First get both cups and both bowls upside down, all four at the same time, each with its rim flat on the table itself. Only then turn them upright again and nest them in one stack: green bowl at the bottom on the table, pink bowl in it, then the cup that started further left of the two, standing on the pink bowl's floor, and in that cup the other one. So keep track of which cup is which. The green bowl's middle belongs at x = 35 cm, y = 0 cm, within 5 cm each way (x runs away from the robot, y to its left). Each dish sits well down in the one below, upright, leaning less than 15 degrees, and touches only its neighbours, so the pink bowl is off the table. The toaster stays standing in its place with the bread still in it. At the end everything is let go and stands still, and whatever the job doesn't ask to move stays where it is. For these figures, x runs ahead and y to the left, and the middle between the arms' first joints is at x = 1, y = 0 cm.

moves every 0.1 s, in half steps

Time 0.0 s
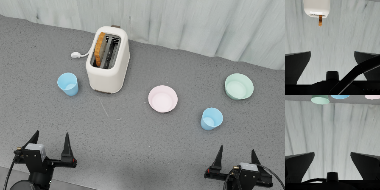C566 R574683292516507598401502516084 L443684304509511599401506509084

L500502504498504504500
L499506511496506507500
L500508521494516515500
L498506529495522522500
L502504535494530528495
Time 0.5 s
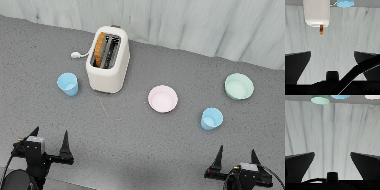C566 R574683292516507598401502516084 L441689308516521596401499516084

L503502540494534533495
L500504541495534534494
L499508540494534536500
L499512540493534535500
L498516538491532534500
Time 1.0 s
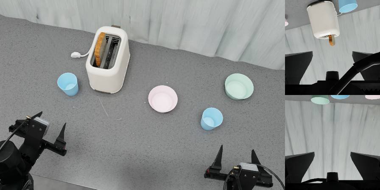C566 R574683292516507598401502516084 L440692318532536588411479541077

L499522536487532532500
L496524537486532534500
L497528535486532534493
L496530532485532533493
L498528533484534530494
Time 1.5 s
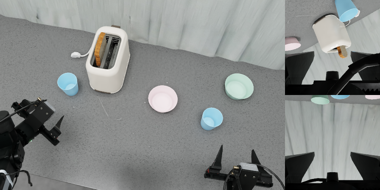C566 R574683292516507598401502516084 L438697328540554574431465563070

L499528531484534530500
L497530530484532530500
L497532530483532532500
L497532530483532532495
L496532528483532532495
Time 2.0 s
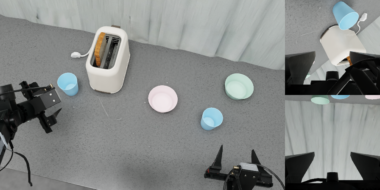C566 R574683292516507598401502516084 L436702337540572557458460581065

L496532528481532531495
L495532529481530531500
L495534527481530531500
L495534527479532530500
L496534525479532530495
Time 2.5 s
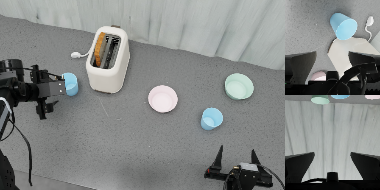C566 R574683292516507598401502516084 L434707347531587539488463592061

L496532525479532530495
L494532524479532530495
L494534524479530530500
L496536520478530529500
L495538518479528527500
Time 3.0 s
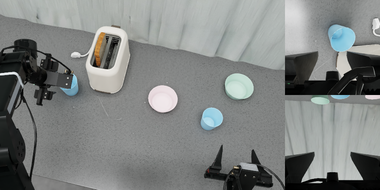C566 R574683292516507598401502516084 L431713357515596522517475595055

L497530505483520518500
L499530497486516513500
L502530496488514509500
L504534497488512509500
L505530496489512508500
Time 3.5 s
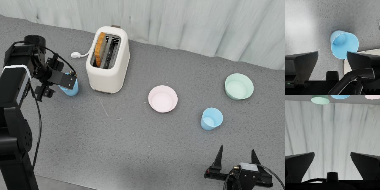C566 R574683292516507598401502516084 L431717359507599515529483594055

L505524496490510506500
L504524493491508504500
L505526491491506504500
L505528491491506504500
L504524493492506502500
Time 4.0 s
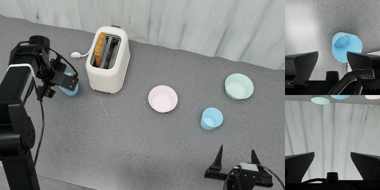C566 R574683292516507598401502516084 L430720359503599512533487594055

L504518493495504502500
L505512491
L507512492
L507510492
L506510494
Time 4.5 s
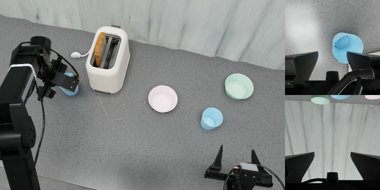C566 R574683292516507598401502516084 L431721359502599512534488593055

L504508493
L503508495
L502504496
hold
hold
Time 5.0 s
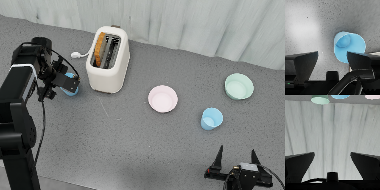C566 R574683292516507598401502516084 L431722358503599510534489593055

hold
L504516502
L504532505
L505548507
L504554509
L502540508
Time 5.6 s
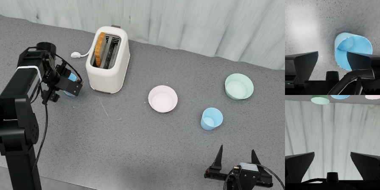C566 R574683292516507598401502516084 L432731359503600509535490593055

L502524505
L500508504503500499460
L498504504501500498460
L499504502501498498460
L499502502501498498479
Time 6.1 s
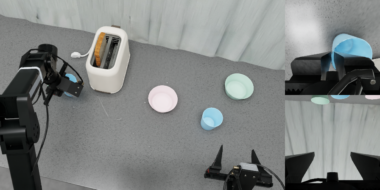C566 R574683292516507598401502516084 L432733359503599510535490593005

hold
hold
hold
R496502503498498504500 L498486499499498497496
R492502507495498509500 L500472500497498496496
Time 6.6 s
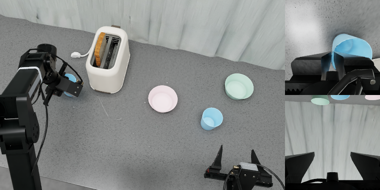C566 R574684292516509598401501516084 L432732359504599510535490593005

R483502511493496517500 L501446498496496491496
R478498515495494522500 L504426497495494488496
R481498515495494522500 L503428495495494488496
R477498517493494526500 L510428485494492485496
R469498520490492531500 L518428476492490482496
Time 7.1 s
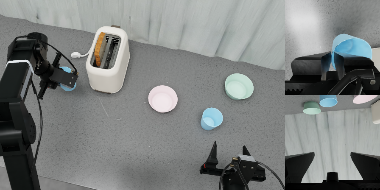C566 R569685296509519598402486512084 L433718359513599507529490595005

R473498517492492527500 L519436478492492482496
R473500517492492527500 L531450467491490479496
R466502520488490530500 L544462449487488473496
R470498518490492527500 L540468456490488476496
R472498519492492527500 L543470458491488475496
